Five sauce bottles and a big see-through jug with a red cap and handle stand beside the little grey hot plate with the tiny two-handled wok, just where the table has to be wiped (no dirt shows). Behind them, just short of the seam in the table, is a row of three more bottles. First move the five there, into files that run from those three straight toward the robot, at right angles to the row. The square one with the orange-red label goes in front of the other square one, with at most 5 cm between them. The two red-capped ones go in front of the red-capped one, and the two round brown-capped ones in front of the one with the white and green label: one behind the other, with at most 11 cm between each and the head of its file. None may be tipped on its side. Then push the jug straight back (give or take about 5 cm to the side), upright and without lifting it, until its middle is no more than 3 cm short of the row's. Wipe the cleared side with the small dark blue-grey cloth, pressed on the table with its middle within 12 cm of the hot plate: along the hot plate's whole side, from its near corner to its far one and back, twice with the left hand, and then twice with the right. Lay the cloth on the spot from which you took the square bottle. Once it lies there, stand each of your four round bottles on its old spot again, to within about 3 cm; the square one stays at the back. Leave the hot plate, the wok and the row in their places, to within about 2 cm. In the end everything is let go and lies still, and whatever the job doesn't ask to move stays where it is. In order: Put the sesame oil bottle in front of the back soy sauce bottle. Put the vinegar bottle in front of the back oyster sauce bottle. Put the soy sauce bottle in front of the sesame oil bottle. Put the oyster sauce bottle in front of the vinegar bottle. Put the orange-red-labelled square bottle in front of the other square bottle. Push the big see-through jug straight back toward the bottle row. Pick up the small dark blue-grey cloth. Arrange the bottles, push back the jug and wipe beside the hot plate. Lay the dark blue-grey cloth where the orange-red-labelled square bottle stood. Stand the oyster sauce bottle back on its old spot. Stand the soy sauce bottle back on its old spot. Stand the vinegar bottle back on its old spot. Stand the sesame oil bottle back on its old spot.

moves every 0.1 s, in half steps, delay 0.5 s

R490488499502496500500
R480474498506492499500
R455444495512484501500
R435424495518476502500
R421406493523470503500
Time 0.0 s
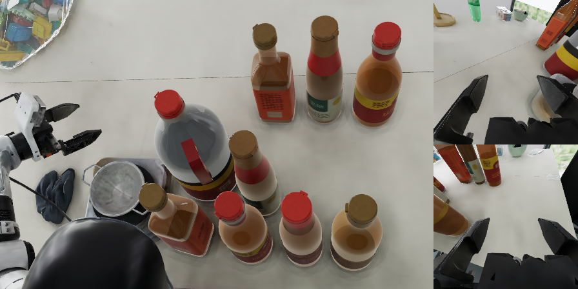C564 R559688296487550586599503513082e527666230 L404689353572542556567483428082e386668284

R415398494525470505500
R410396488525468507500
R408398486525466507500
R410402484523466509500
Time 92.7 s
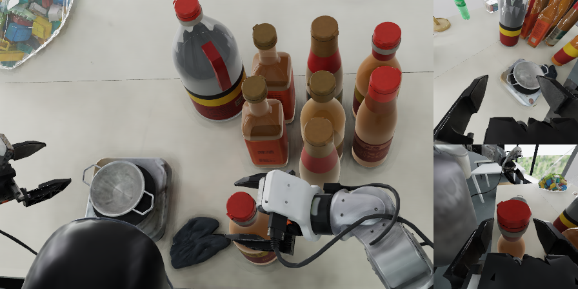C564 R473659299406530518518499598065e536658252 L403668323564557551565494424081e379627257

R597430557503536512506
R601452571505544509500
R593482572503544506500
R584502567502540502500
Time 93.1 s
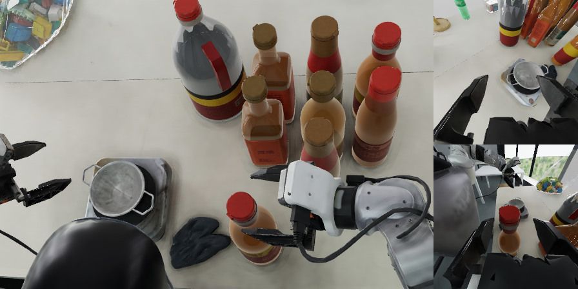C564 R480652299406529518518499598065e537655251 L403668323564557551565494424081e379627257

R558510548502528498500
R538508532502518496500
R516500514502508498500
R507496507
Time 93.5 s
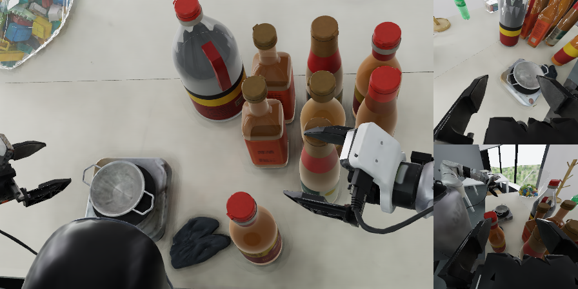C564 R498640309410521539539500592073e538649251 L403668323564557551565494424081e379627257

R500494502
R500492500
R498492500
R500492500
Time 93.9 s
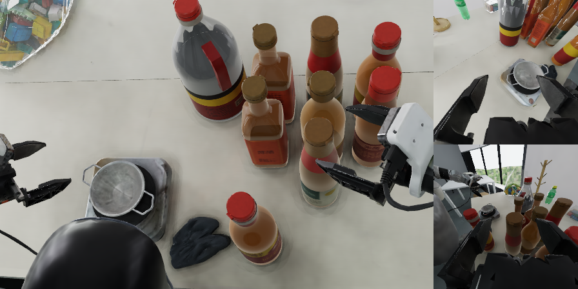C564 R507642316417522552553501585073e538649252 L403668323564557551565494424081e379627257

R498494500
R498494500
hold
hold
hold
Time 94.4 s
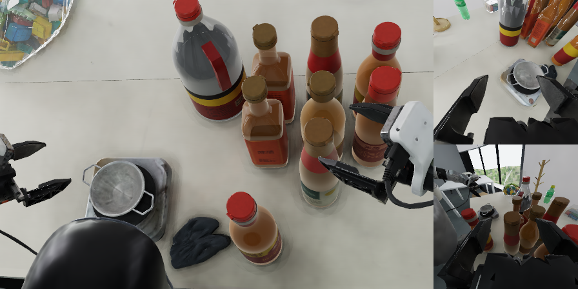C564 R508642317418522553554500584073e538649252 L403668323564557551565494424081e379627257

hold
R492512503500498498500
R487522508
R475540513498496498500
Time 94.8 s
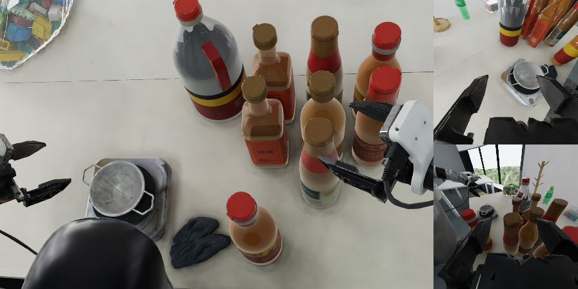C564 R508641317418522553554499584073e538649252 L403668323564557551565494424081e379627257

R470552518498496496500
R466556518498494496495
R466558518498494496495
R474546515498496496493
R483532510500498496495
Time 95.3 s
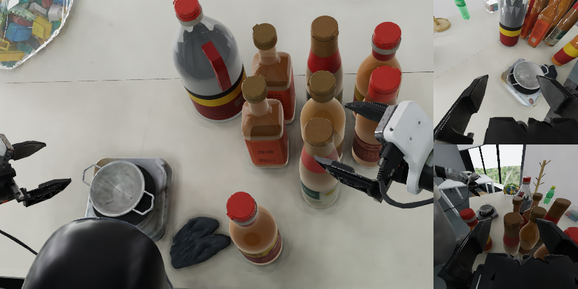C564 R506643318418522553554499584073e538650252 L403668323564557551565494424081e379627257

R491518505500500498460
R496508502500500500460
R498504500500498500460
R498504500500498500466
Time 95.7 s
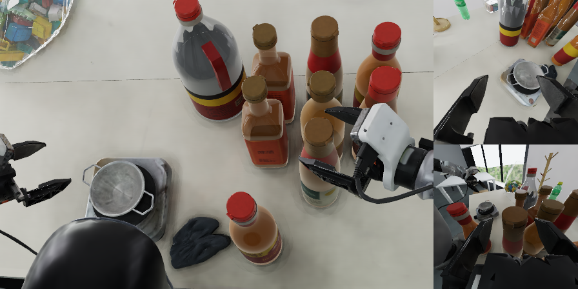C564 R501650320417523550551500586069e537653254 L403668323564557551565494424081e379627257

R498504500500498500466
R498504498500500500466
hold
hold
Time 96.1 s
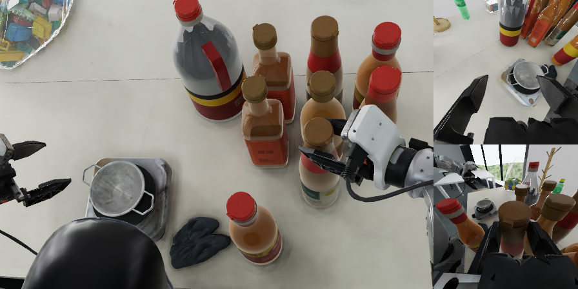C564 R500654322417525550551499586035e537655255 L403668323564557551565494424081e379627257

hold
hold
R500484500
R500466500
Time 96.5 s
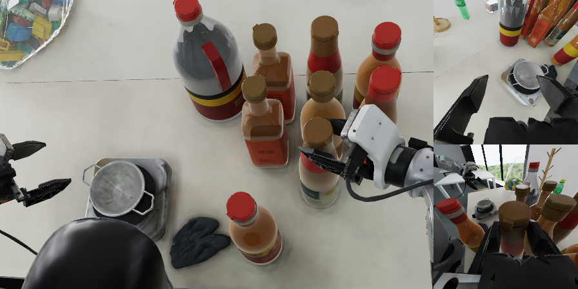C564 R499654322417524550551499586035e537655255 L403668323564557551565494424081e379627257

R493450493498496500490
R484434488504490504490
R459440481511478505490
R441458477511468505490
R424476485506464503490
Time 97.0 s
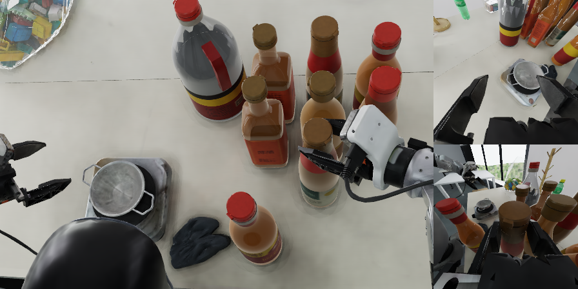C564 R499654322417526550551500586035e537655255 L403668323564557551565494424081e379627257

R417482494504464504490
R420490501504472504490
R424500503502476504490
R444510500504484502490
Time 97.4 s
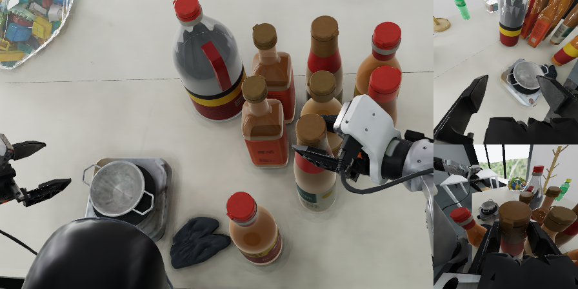C564 R496648320414528544546501589035e538651258 L403668323564557551565494424081e379627257

R460516501506490501490
R482518502508496499490
R490512501510496503490
R496506500512498503490
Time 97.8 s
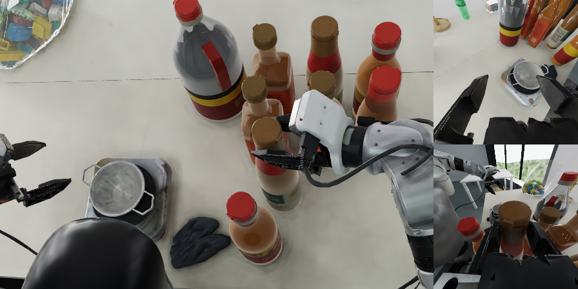C564 R483647319408526528529501596035e536651266 L403668323564557551565494424081e379627257

R496508502510498503490
R498506502
R500504504
R502504504500502498532
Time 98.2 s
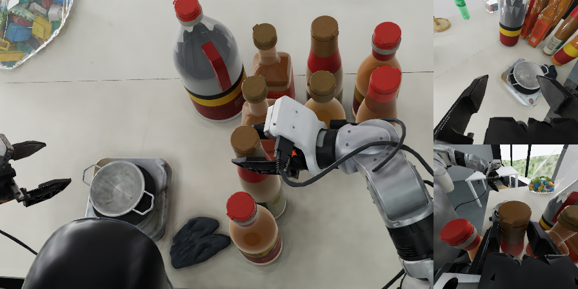C564 R476653319406527521522504597035e534655270 L403668323564557551565494424081e379627257

R502504504500502498532
R502502504500502500527
R500498502500502500508
R500496502
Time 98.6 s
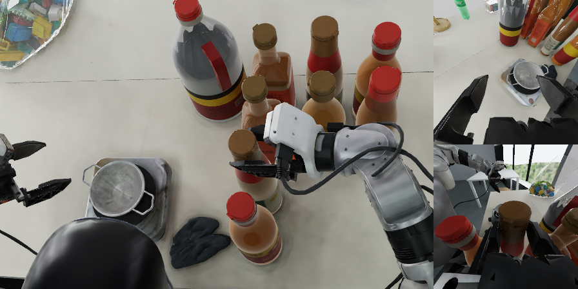C564 R475654318405524520520499598035e534657269 L403668323564557551565494424081e379627257

hold
hold
hold
hold
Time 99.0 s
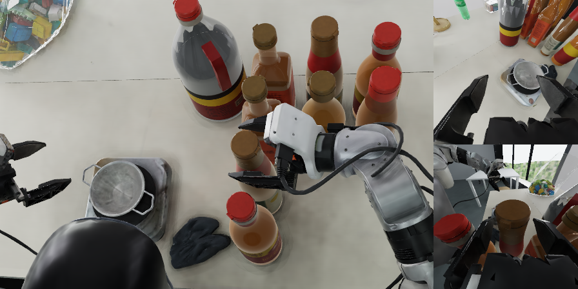C564 R475655318405525520521500598065e534657269 L403668323564557551565494424081e379627257

hold
hold
hold
hold
hold
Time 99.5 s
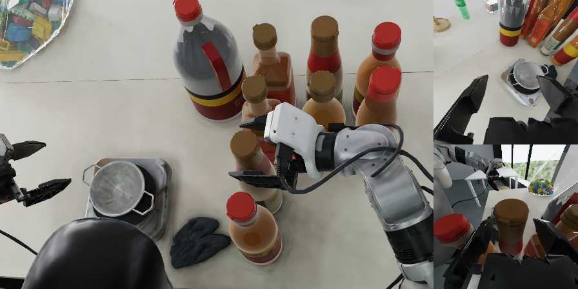C564 R475655319406525521522500598066e534657269 L403668323564557551565494424081e379627257

R516492498502502500500
R530484497502504502500
R562464497500512504500
R584448498501520506500
R604436510503530508505
R609434518505534511505
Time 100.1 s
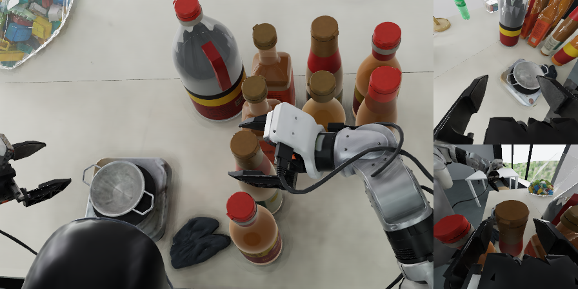C564 R475655319405525521521500598066e534657269 L403668323564557551565494424081e379627257

R614444531505542511505
R617456537503546510500
R618474545503550508500
R622490548503554506500
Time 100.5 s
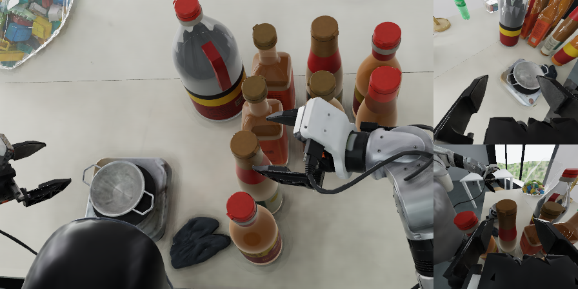C564 R484650318407525528529499596066e536653264 L403668323564557551565494424081e379627257

R612510545500552502500
R599516541500546500500
R570516528500532498500
R546516519500522498500
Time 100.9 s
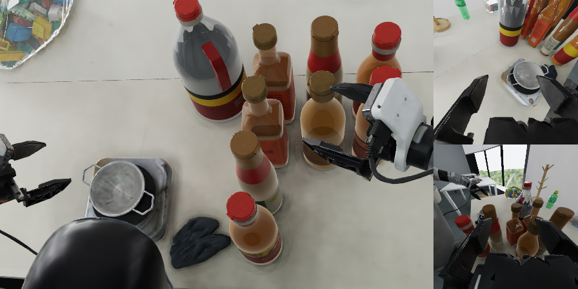C564 R506639324417518552553499585072e538648259 L403668323564557551565494424081e379627257

R523514507498510498500
R512510503498506498500
R506508501
R504508502
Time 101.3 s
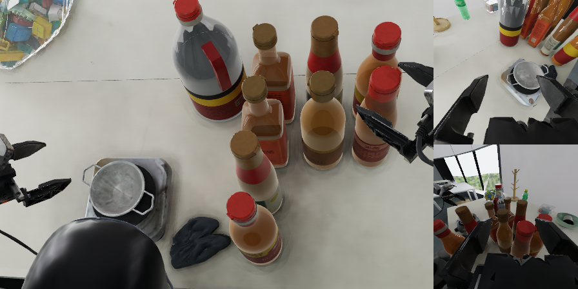C564 R523639331434515573574500567072e538648258 L403668323564557551565494424081e379627257

R502506500
R502506500
R502506500
hold
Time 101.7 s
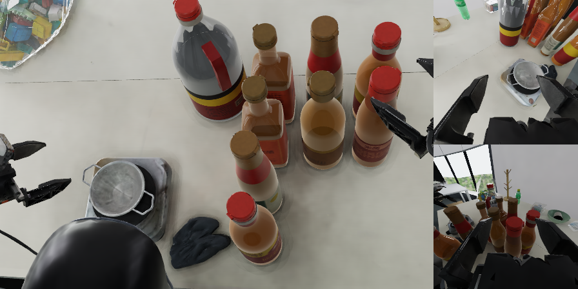C564 R527640333439515578578500562072e538648258 L403668323564557551565494424081e379627257

hold
hold
hold
R497510506
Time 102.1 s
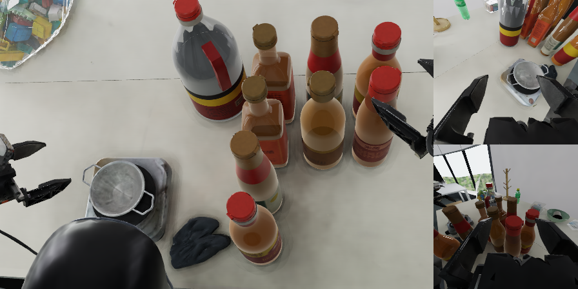C564 R527641333439516578579500562072e538648258 L403668323564557551565494424081e379627257

R491522513
R484538522498500498500
R479550527498502498500
R477554529498502498496
R475552529
R482542522498502496493
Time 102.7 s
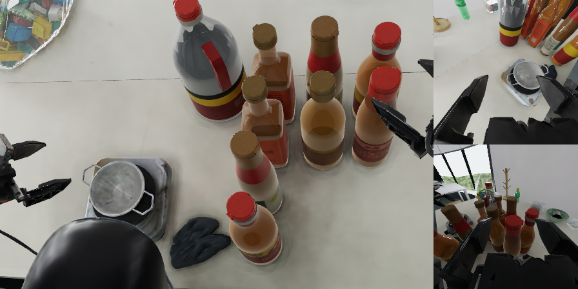C564 R527642333440516578579500561072e538649258 L403668323564557551565494424081e379627257

R486528516500500496495
R491512507500500498460
R494504505500500500460
R496498502500498500460
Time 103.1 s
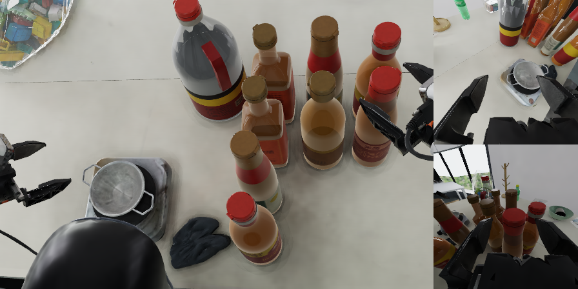C564 R524650338441517579580500560070e537653260 L403668323564557551565494424081e379627257

R496500500500498500465
R496500500500498500465
R496498500500498500465
hold
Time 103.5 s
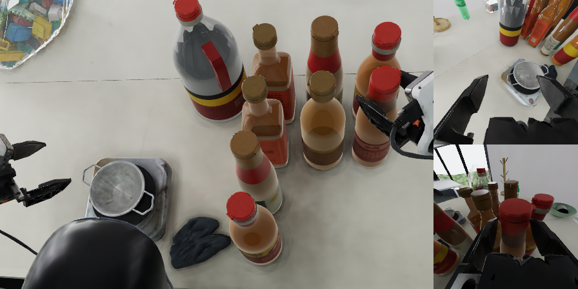C564 R523655340442519579580500559051e536656261 L403668323564557551565494424081e379627257

hold
hold
hold
R498482500
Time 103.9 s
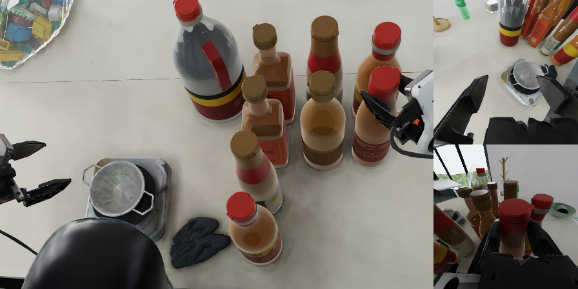C564 R523655340442519579581499559036e536656261 L403668323564557551565494424081e379627257

R500464498
R498448484502496502490
R499430470506492501490
R486434445512482503490
R476446428514476502490
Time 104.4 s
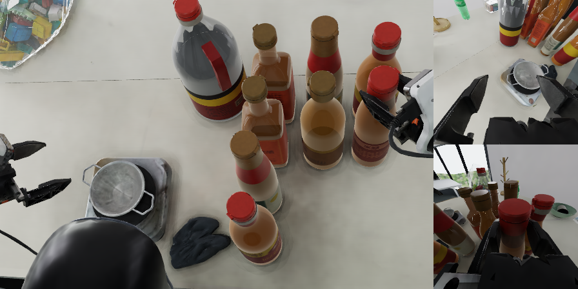C564 R522655340442520579580499559036e536656261 L403668323564557551565494424081e379627257

R456464414512468503490
R442456412516464502490
R427446412520460500490
R421454412518460502490
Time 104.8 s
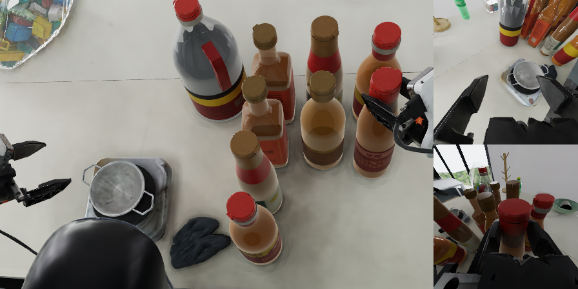C564 R523652337440524576579503561036e537653259 L403668323564557551565494424081e379627257

R419462413516462502490
R419470413514466502490
R424476418512470501490
R429484424510476501490
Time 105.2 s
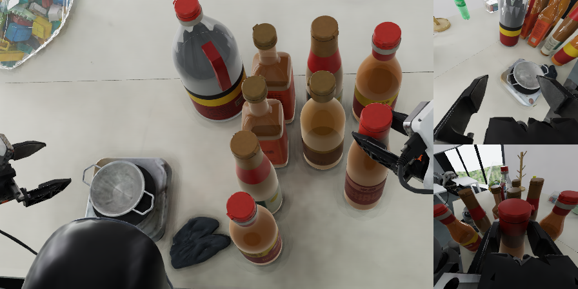C564 R516651322428524565568505573036e537653251 L403668323564557551565494424081e379627257

R447500446508484501490
R463514462506490501490
R482522484504496502490
R493526493
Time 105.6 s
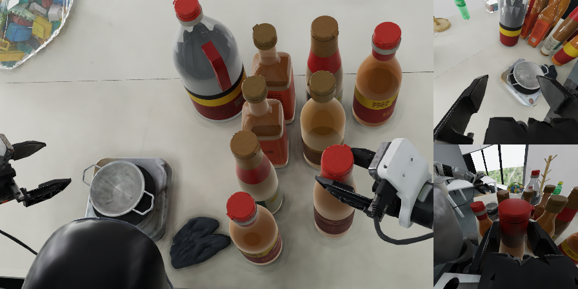C564 R503648308415520549551503586036e536656244 L403668323564557551565494424081e379627257

R498524500
R500522500
R500512500
R500504500
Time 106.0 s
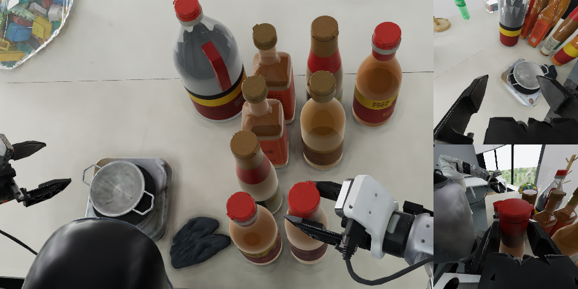C564 R494649298411519541542501591036e534660240 L403668323564557551565494424081e379627257

R500498500504500502531
R500496500504500502531
R502498500502500502526
R502502500498502502507
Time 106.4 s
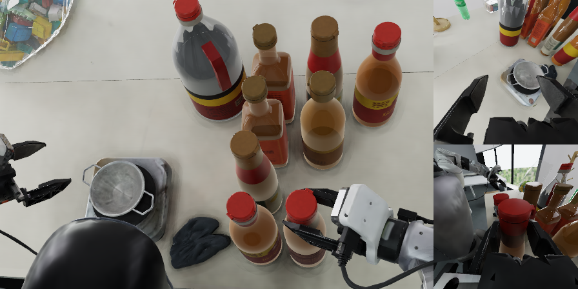C564 R493654298411520541542501591036e532663238 L403668323564557551565494424081e379627257

hold
hold
hold
hold
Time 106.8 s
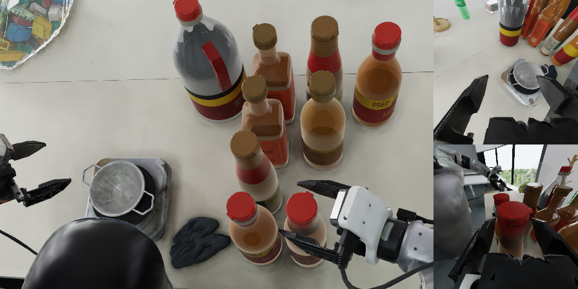C564 R493654298411519541541498591062e532664238 L403668323564557551565494424081e379627257

R507482495501500506500
R513464488503500510500
R530428497508504519500
R543402505511508527500
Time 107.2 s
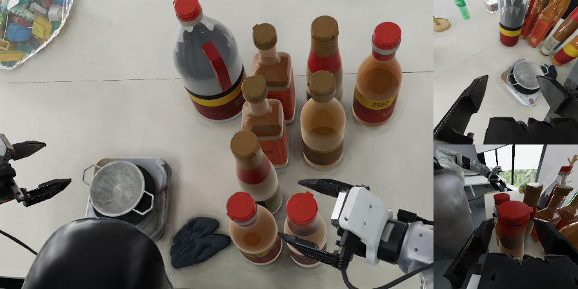C564 R493654297410518541541498591065e532663237 L403668323564557551565494424081e379627257

R552412552513524525506
R557438594510536521506
R551482627503544510506
R544512638496548502500
R535532625491544495500
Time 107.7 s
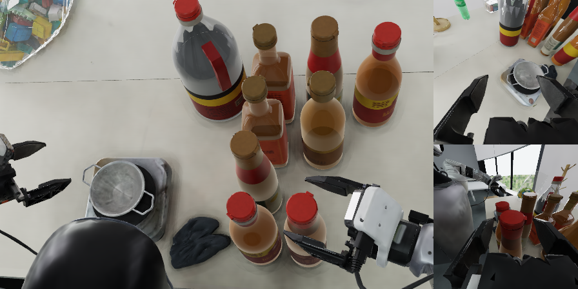C564 R496646297410510543543499590065e533662238 L403668323564557551565494424081e379627257

R531536611489540491500
R523528578491528491500
R516520551493520493500
R509510523497510494500
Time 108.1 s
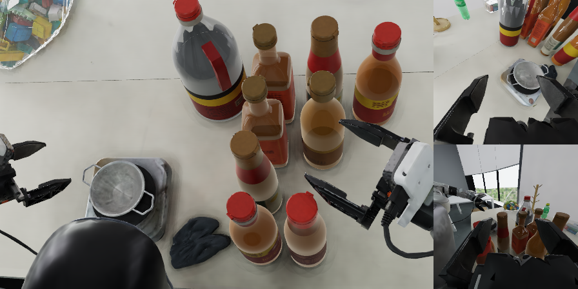C564 R505636312420497560560499580072e536659246 L403668323564557551565494424081e379627257

R503502510
R500496504
R500492502
R500492502
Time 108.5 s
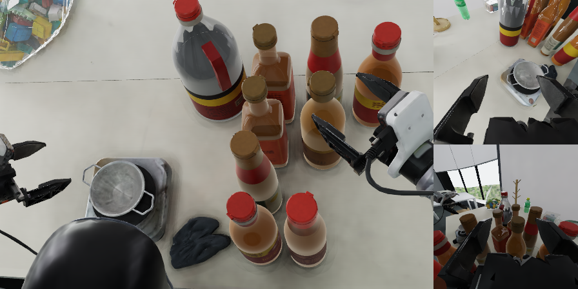C564 R509640330435503576576501565073e537657253 L403668323564557551565494424081e379627257

R500492502
R500494500
hold
hold
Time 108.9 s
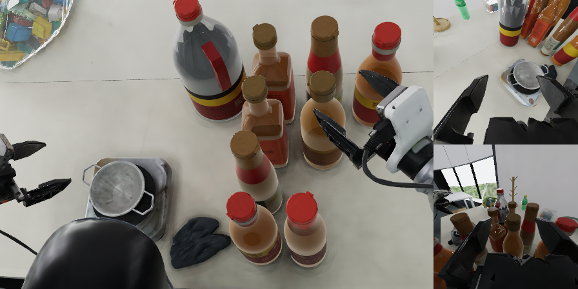C564 R510642331437505577577502563073e537657254 L403668323564557551565494424081e379627257

hold
R493508507
R488520516
R477538527498500500500
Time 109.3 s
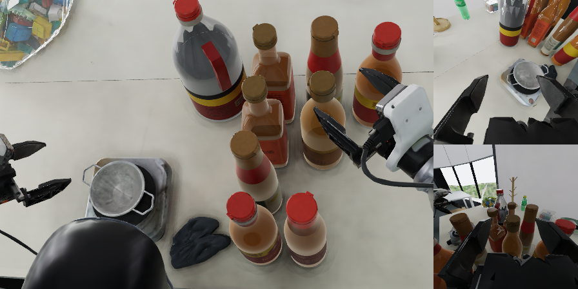C564 R510641332437505578578500563073e537657254 L403668323564557551565494424081e379627257

R472552535494500499500
R468556538494500497495
R470558536494500497495
R477548527494500499493
R484534520496498498495
R491518511498498498460
